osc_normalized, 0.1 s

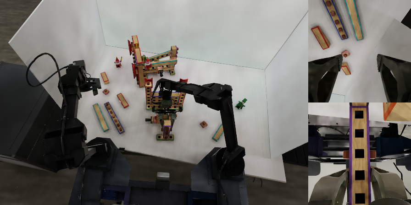R 147 -14 158, -88 -8 -46, 8 -100 1, 32. L 249 375 253, 14 12 -98, -31 95 7, 55. Camera -197 31 996, 50 3 -87, 7 -100 1

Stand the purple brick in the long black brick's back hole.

[-0.007, 0.006, -0.001, -0.004, -0.017, -0.012, 1.00, 0.000, 0.000, 0.000, 0.000, 0.000, 0.000, -0.63]
